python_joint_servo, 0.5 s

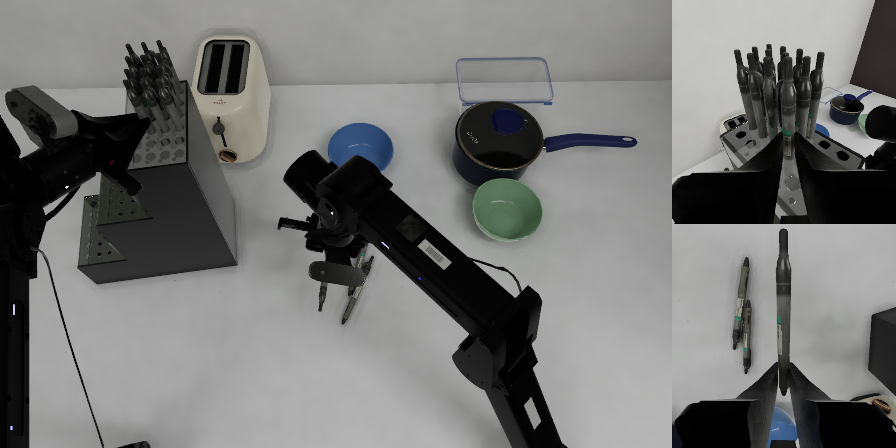R joints 43 127 130 -81 2 -128, 351 18 112, 12 12 -98, 15 98 14, 10. L joints 12 81 86 -25 50 16, 411 254 367, 75 -61 -24, -63 -78 1, 10. Camera 0 0 902, 44 1 -90, 0 -100 -1
right.servo_j([0.754, 2.225, 2.275, -1.415, 0.038, -2.229])
right.gripper.move(0.010)
left.servo_j([0.216, 1.406, 1.505, -0.437, 0.868, 0.271])
left.gripper.move(0.010)

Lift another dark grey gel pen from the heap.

right.servo_j([0.816, 2.175, 2.376, -1.454, 0.080, -2.169])
right.gripper.move(0.000)
left.servo_j([0.216, 1.400, 1.485, -0.417, 0.868, 0.270])
left.gripper.move(0.000)
